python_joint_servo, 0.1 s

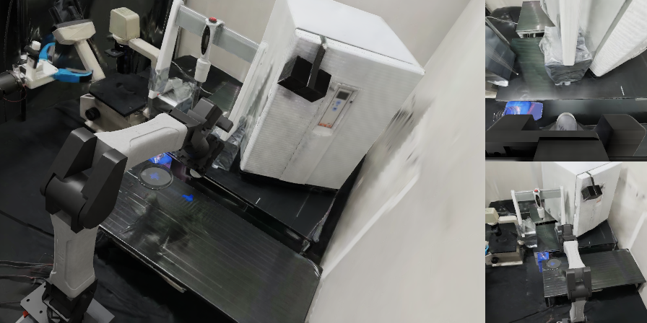R joints 1 96 84 -38 0 0, 422 4 54, 64 1 -77, 1 -100 0, 37. Camera -181 -294 699, 73 22 -64, 49 -82 28
arm.servo_j([0.011, 1.672, 1.460, -0.660, -0.001, -0.002])
arm.gripper.move(0.037)

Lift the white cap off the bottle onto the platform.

arm.servo_j([-0.174, 1.608, 1.348, -0.640, -0.062, -0.075])
arm.gripper.move(0.026)
